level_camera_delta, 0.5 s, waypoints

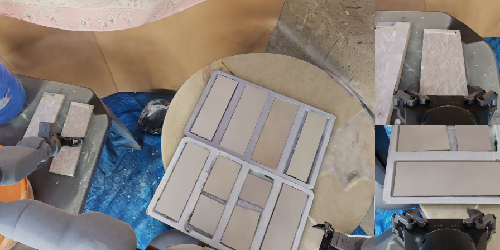R 411 1159 30, -31 94 15, 43 -1 90, 102. L -480 1254 447, 8 86 50, 99 0 -16, 102. Camera 1261, 0 93 37, 100 0 0

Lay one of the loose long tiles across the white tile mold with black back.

R500500500 L498502499499500500480
